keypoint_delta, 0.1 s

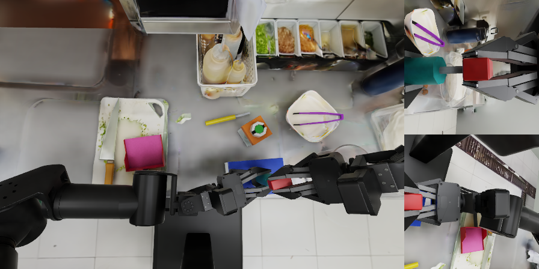R 168 429 -44, -69 70 -18, -26 -1 96, 20. L 171 519 -44, 96 15 25, 25 0 -97, 30. Camera 707, 1 99 14, 100 -1 0

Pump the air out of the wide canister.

R501505500498501505502502494 L499502499498502511503502489
